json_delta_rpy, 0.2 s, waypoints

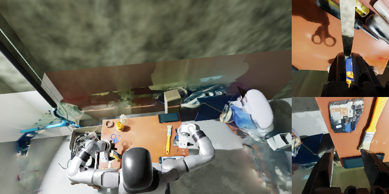R 252 -262 100, 25 -4 -97, 20 98 1, 38. L 231 164 76, 32 -22 -92, 25 96 -15, 10. Camera -158 -28 1165, 56 -3 -83, -10 -100 -2

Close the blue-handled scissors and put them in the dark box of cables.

{"right": {"position": {"x": 0.5, "y": -0.5, "z": 0.4}, "rotation": {"roll": -0.1, "pitch": 0.0, "yaw": -0.2}, "grip": 0.48}, "left": {"position": {"x": 7.7, "y": 127.7, "z": 6.5}, "rotation": {"roll": 10.6, "pitch": -3.1, "yaw": 17.3}, "grip": 0.00}}
